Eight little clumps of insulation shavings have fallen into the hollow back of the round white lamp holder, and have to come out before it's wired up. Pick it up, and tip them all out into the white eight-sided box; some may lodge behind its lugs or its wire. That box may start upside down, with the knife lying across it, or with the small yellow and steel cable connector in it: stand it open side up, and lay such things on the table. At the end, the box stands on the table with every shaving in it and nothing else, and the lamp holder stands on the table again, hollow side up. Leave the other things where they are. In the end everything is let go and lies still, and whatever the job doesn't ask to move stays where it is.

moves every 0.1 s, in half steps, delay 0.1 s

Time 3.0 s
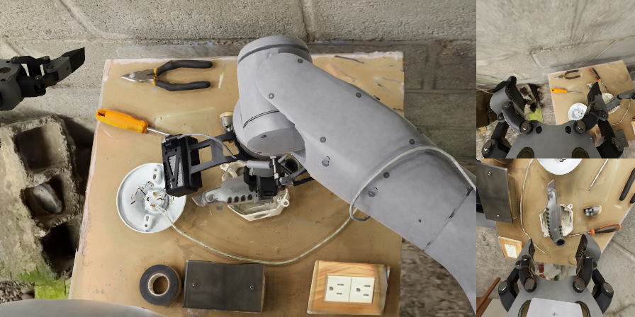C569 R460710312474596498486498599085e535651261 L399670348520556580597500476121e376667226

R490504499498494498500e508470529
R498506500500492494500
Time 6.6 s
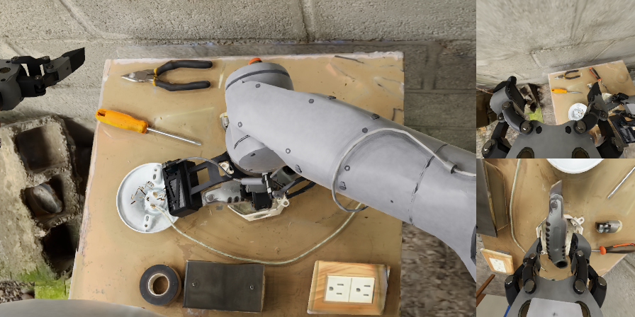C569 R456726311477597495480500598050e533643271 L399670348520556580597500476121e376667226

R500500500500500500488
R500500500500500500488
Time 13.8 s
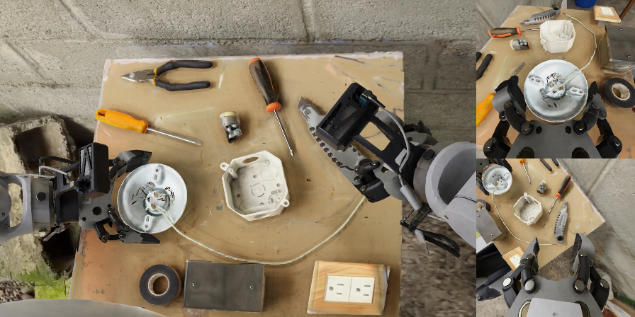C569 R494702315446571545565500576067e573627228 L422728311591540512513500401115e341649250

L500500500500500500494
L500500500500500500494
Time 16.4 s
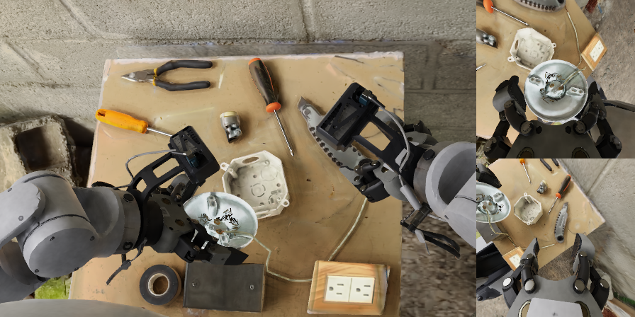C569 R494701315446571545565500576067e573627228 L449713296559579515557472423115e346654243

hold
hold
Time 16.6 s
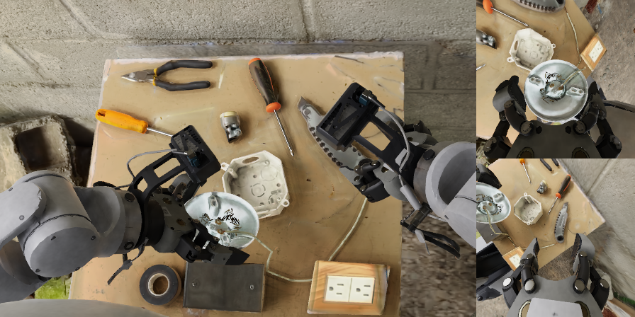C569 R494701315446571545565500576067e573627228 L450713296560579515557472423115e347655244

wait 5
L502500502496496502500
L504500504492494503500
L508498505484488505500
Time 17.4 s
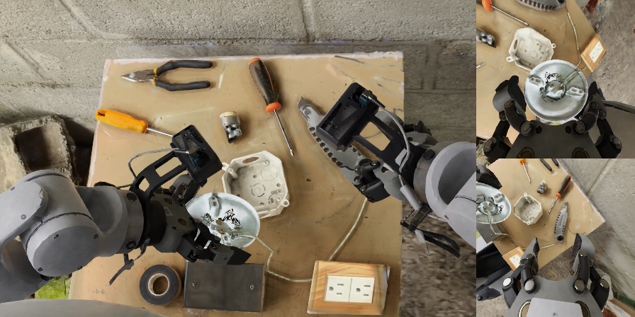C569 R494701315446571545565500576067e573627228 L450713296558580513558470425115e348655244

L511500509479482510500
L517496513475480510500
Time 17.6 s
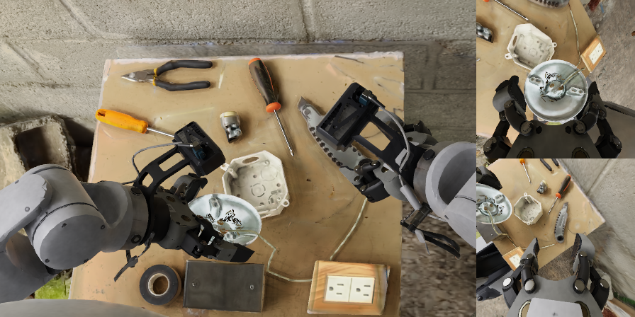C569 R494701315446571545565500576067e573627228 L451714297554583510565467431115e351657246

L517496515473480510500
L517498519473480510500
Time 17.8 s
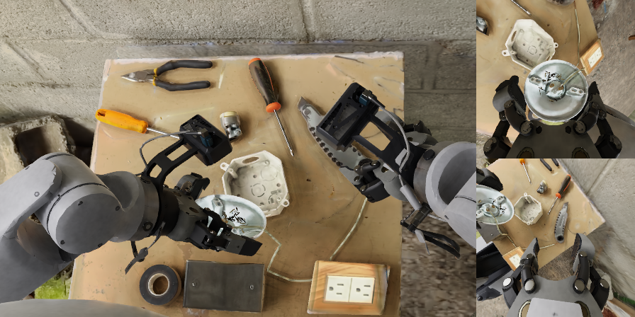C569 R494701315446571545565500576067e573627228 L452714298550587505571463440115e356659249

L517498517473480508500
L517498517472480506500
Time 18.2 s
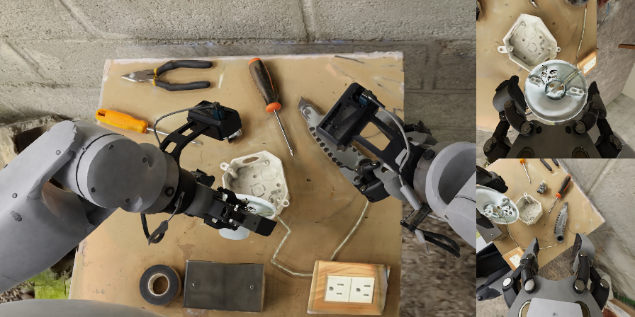C569 R494701315446571545565500576067e573627228 L455714300545589495580457458115e364660254

L511494513476482504500e511486543
L505498514478484504500
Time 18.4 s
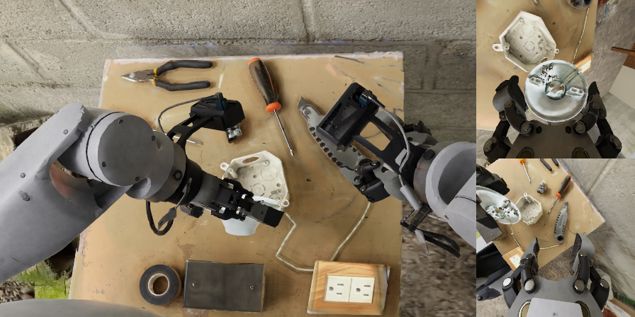C569 R494701315446571545565500576067e573627228 L456713301544589489584454470115e367659259

L507498512478484502500
L507498510476482502500
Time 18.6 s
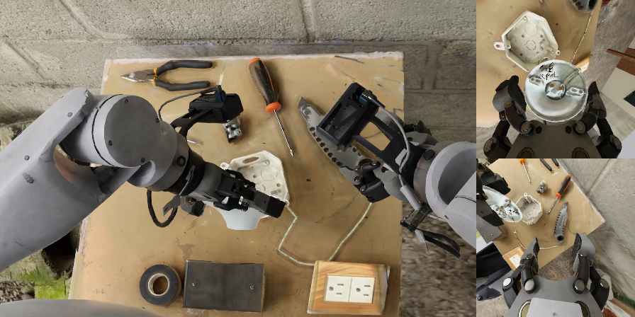C569 R494701315446571545565500576067e573627228 L457714302544588484586453479115e369659261

L507496512476482500500e507484536
L507496514476484500500e501480538
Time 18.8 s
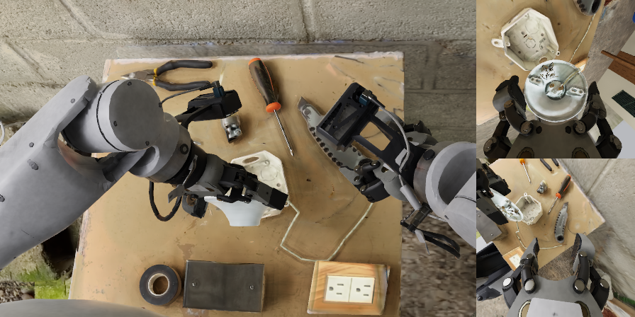C569 R494701315446571545565500576067e573627228 L458713302546587480586451487115e370658263

L499500516476484502500
L501500514476484500500
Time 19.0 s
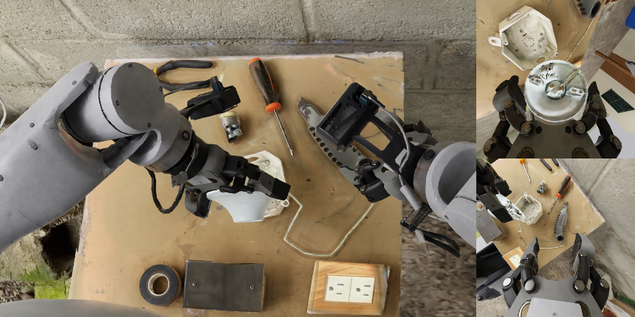C569 R494701315446571545565500576067e573627228 L458713303547585475587451496115e370657266

L505498512476484498500
L503498514476482496500e504488522
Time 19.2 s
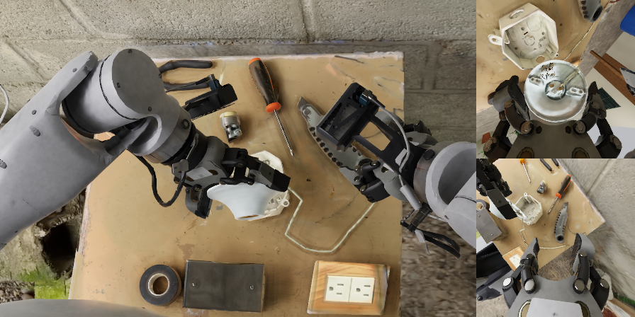C569 R494701315446571545565500576067e573627228 L459713304549581469587451508115e372656268

L503498514476482496500e498484524
L495502516476482498500
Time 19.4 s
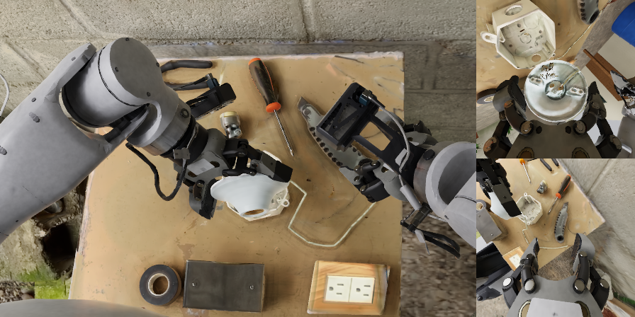C569 R494701315446571545565500576067e573627228 L460712305553577465585450518115e373655270

L497500516476482496500
L501498514473482494500
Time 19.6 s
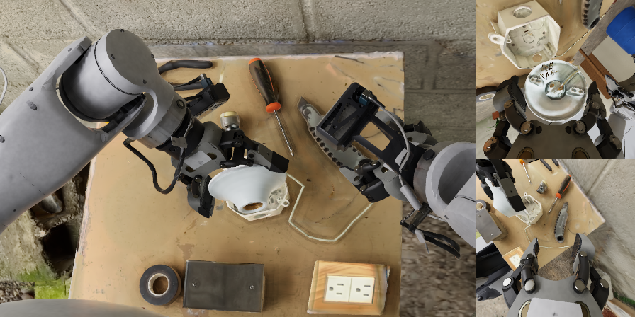C569 R494701315446571545565500576067e573627228 L459713307556574462583451526115e373654271

L501496516473480492500
L497498516473478490500e499490514
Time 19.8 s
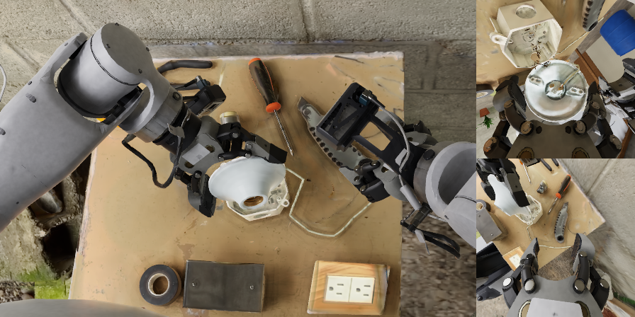C569 R494701315446571545565500576067e573627228 L459712308560569459580452536115e375654272

L497500516471478488500e495488514
L491506511484488497500
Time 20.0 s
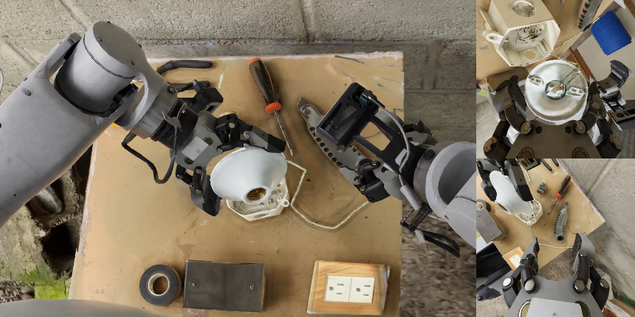C569 R494701315446571545565500576067e573627228 L460711309567561458574452547115e375654273

L493504511484488495500
L497498512479484489500
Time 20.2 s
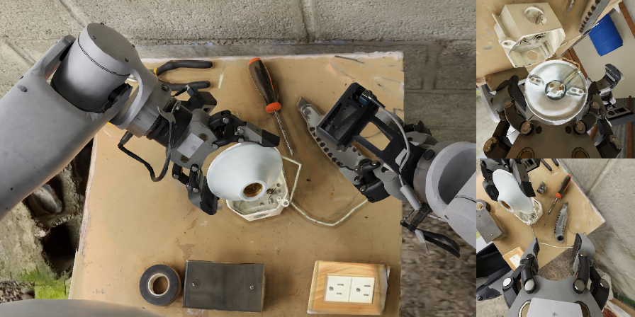C569 R494701315446571545565500576067e573627228 L459712310570557457570454554115e375653274

L495502512481484491500
L498500506487490493500e495492508
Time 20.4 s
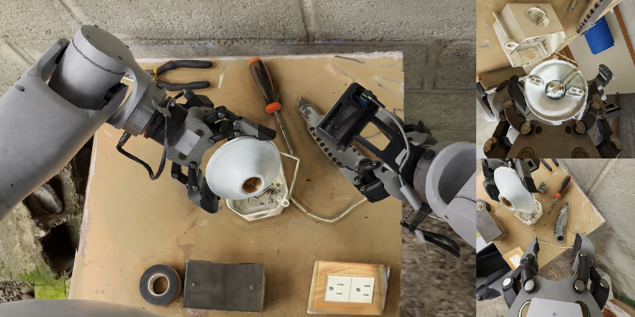C569 R494701315446571545565500576067e573627228 L458712312574552457566456562115e376653274

L500500500494496496500e493492509
L492506501
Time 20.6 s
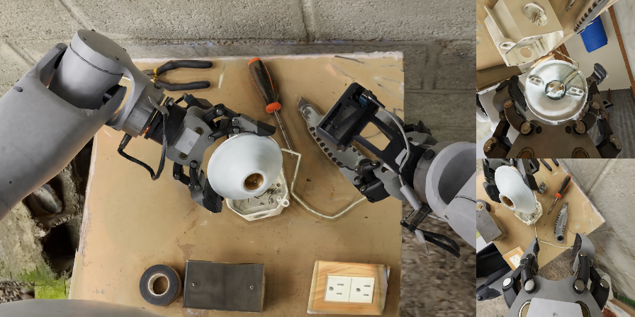C569 R494701315446571545565500576067e573627228 L459712312576548457564457564115e376652274

L496502502
hold
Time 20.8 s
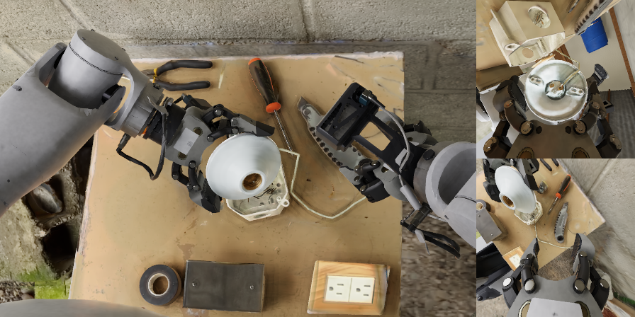C569 R494701315446571545565500576067e573627228 L459712312576549457564457564115e375652275

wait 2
L498500498504502498500
L498498494510504497500
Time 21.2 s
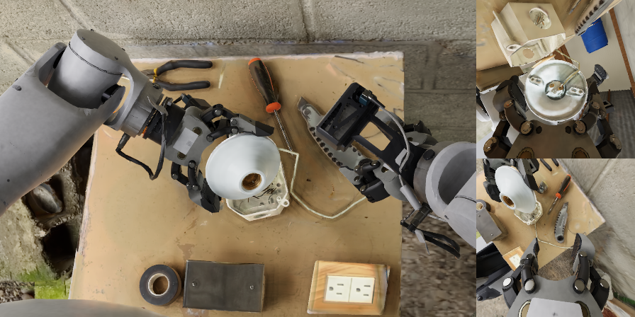C569 R494701315446571545565500576067e573627228 L459712312576549457564456563115e375652275

L495498486520508497500
L495496482530512494500
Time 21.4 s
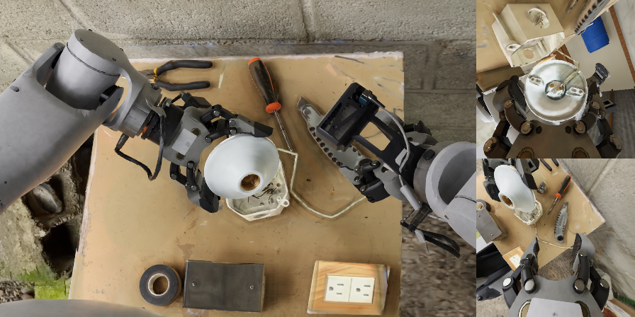C569 R494701315446571545565500576067e573627228 L458712312576550458565453560115e373653274

L493496480533512492500
L492494478535514491500e452498479
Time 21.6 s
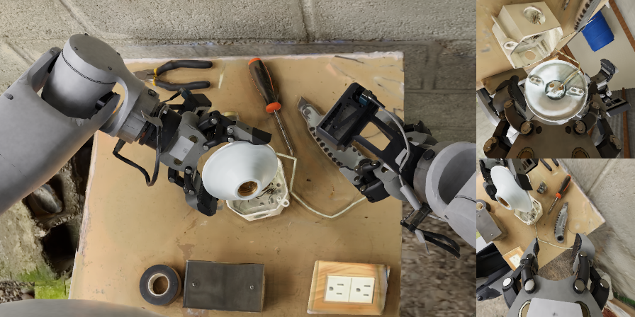C569 R494701315446571545565500576067e573627228 L457711310575554462566443549115e369653271

L492498478535514491500e455496483
L492500478536516493500
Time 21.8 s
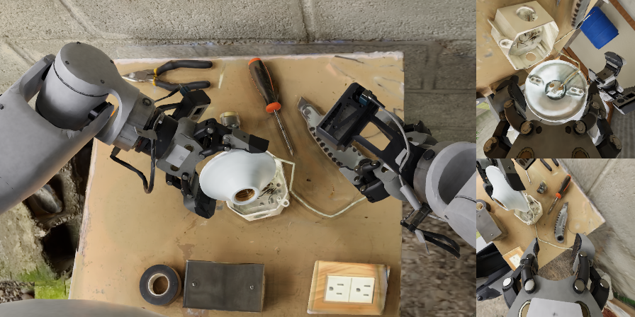C569 R494701315446571545565500576067e573627228 L457711308575557466566435537115e364653269

L492502478534514494500
L492500478533514492500
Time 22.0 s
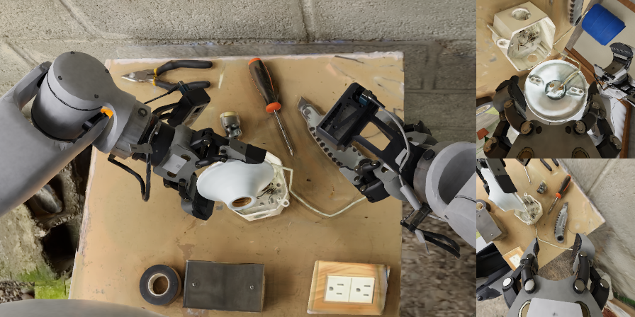C569 R494701315446571545565500576067e573627228 L456711307575559470566429525115e361653267

L488502479533514492500
L487502481536514493500
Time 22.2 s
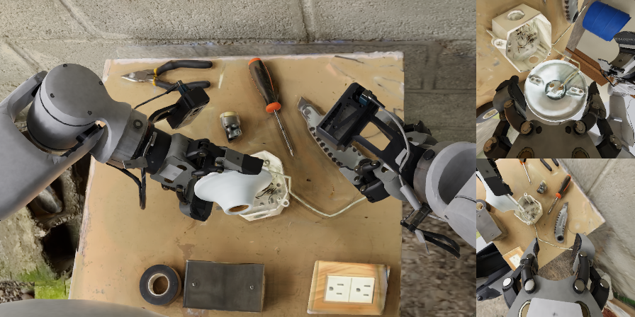C569 R494701315446571545565500576067e573627228 L455711305575561473565425512115e357653264

L479504484536514493500
L475504484533516492500
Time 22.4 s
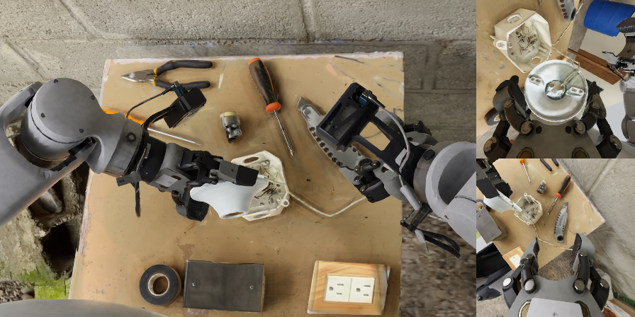C569 R494701315446571545565500576067e573627228 L453711304575562478563423499115e354652262

L471506484534514494500
L471506486534514494500
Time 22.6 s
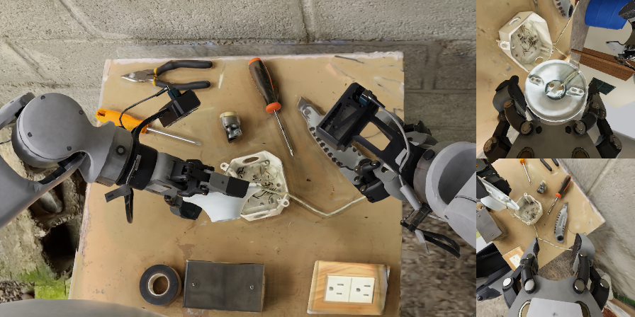C569 R494701315446571545565500576067e573627228 L450712304576563482561422485115e350651259

L469506486533514492500
L469508490533514492500
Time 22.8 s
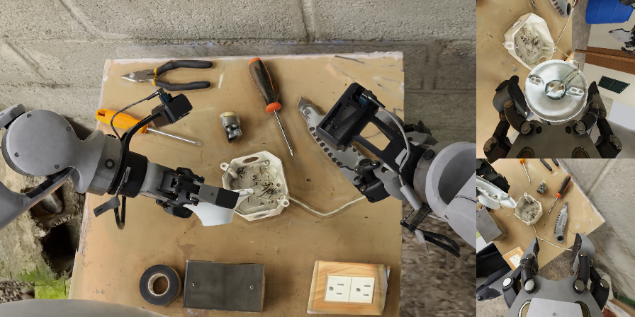C569 R494701315446571545565500576067e573627228 L447712303577563486558423472115e346650257

L469510492534514494500e474494468
L471508494534514494500e478494470
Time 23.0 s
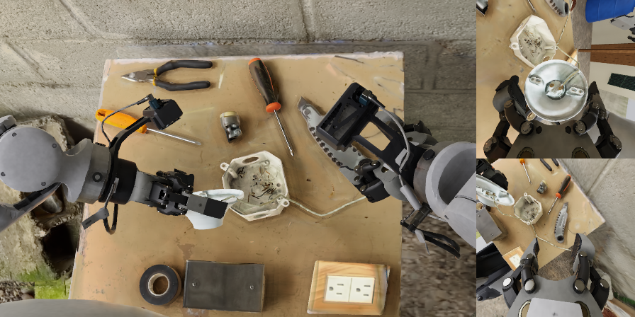C569 R494701315446571545565500576067e573627228 L444714302578562490554426459115e343649254

L472506496533512492500
L470506498534514494500
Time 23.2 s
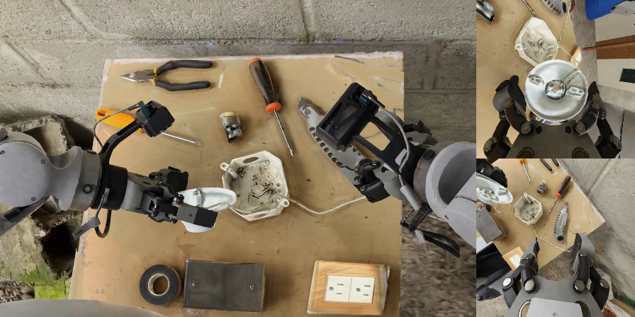C569 R494701315446571545565500576067e573627228 L442714302579561493551430450115e342648252

L470506500534514494500
L472502502535514491500
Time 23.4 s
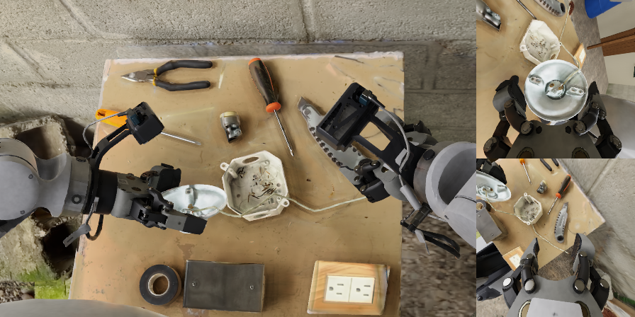C569 R494701315446571545565500576067e573627228 L439715303580560497546436439115e339647250

L470504502533514492500
L470504504534512494500
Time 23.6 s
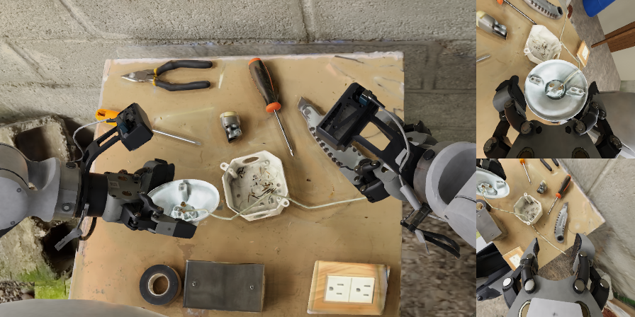C569 R494701315446571545565500576067e573627228 L435715303582557501539445426115e337645248

L471506508534512494500
L470504506534514494500
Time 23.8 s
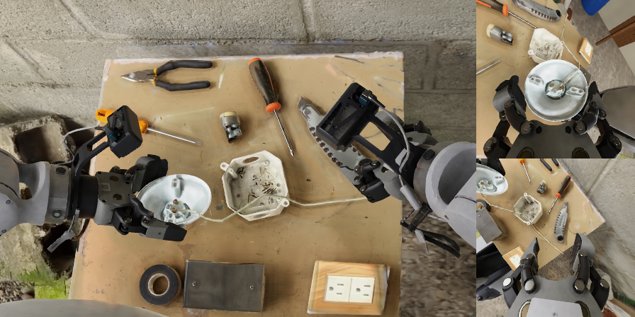C569 R494701315446571545565500576067e573627228 L433715304583555504536453419115e336645247

L469506510534512494500
L469504512533512492500
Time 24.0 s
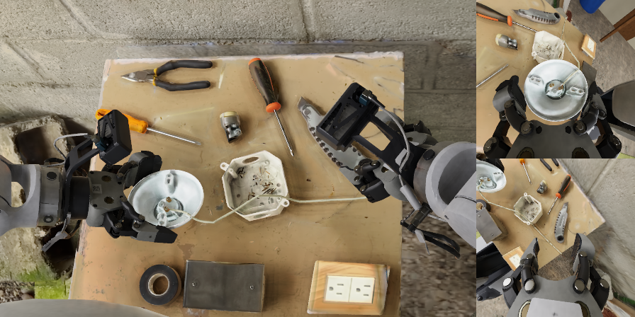C569 R494701315446571545565500576067e573627228 L430715306585552507530463412115e335644246

L471512510532514494500
L473520512532514494500
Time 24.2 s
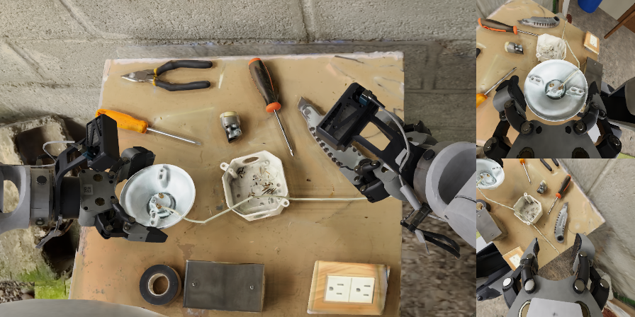C569 R494701315446571545565500576067e573627228 L426716308587548510523477406114e335644245

L479530512532512494500
L483534511528510494500
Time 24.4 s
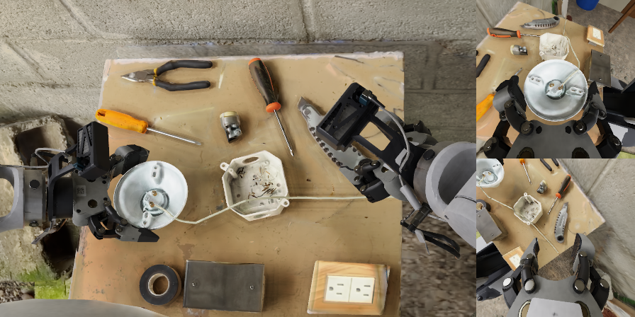C569 R494701315446571545565500576067e573627228 L424718309588545511519485403114e335645245

L490526507516508497500e508502522
L494522504508504497500e506500524
